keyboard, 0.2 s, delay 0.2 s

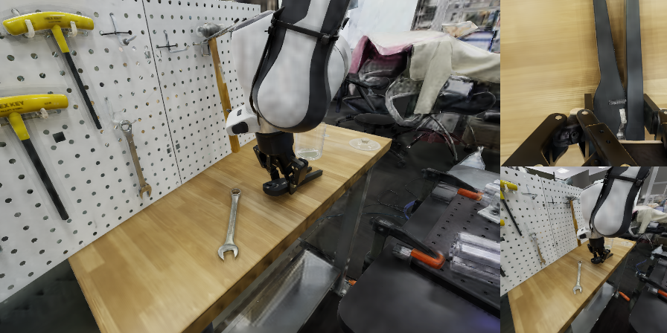R 70 316 478, 20 97 17, 65 0 -76, 48. Camera 338, -2 49 87, 100 3 0

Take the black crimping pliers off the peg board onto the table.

> x40
